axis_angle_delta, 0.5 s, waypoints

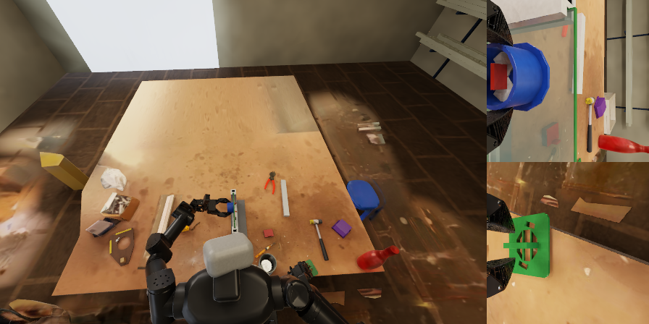R 129 -436 47, 17 -47 -87, 94 34 0, 30. L 518 5 106, 3 -94 -34, -100 -2 -2, 70. Camera -49 -51 1307, 63 -3 -78, -6 -100 -1

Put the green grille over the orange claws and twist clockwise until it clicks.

right position: 0.4 -0.9 -2.7; rotation: -0.28 0.42 0.86 0.7; gripper: 2.7
left position: 0.1 0.0 0.0; rotation: -0.29 -0.18 0.94 0.4; gripper: 5.8
